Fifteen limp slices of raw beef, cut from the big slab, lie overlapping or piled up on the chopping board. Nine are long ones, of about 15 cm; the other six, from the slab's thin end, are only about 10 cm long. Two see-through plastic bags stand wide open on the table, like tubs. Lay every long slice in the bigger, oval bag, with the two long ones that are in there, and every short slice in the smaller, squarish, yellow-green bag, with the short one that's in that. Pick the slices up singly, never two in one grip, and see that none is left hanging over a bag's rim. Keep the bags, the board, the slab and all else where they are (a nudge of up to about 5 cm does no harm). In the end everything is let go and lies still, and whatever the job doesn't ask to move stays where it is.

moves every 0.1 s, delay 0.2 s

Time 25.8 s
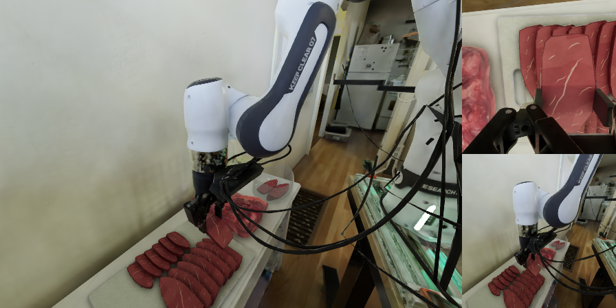C524 R494595347500600499436499423056e577449366

R556494578501540504490
R557493578501543504490
R557492576501546504490
R556493574501547504490
R554493573501548504490
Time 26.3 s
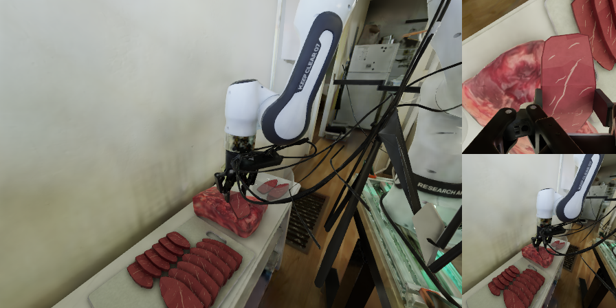C524 R514596380495600500407495464056e588442372

R553494572501548504490
R552494572501547504490
R550495573500546505490
R549495573500543505490
R549496574500541504490
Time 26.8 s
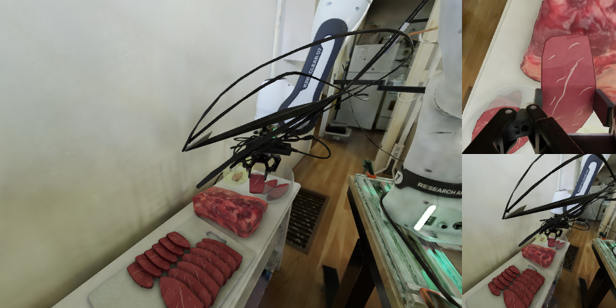C524 R535595410491600505403490523056e597439377

R544503570500536503490
R538510565500532503490
R522534549500523502490
R508557537500515501490
R493574524499508500490
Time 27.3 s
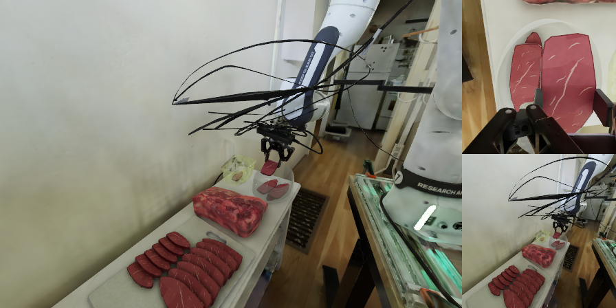C524 R554596436490599510423486562056e600441386

R484583515499504500490
R482574511
R482562510
R485546510
R486533509
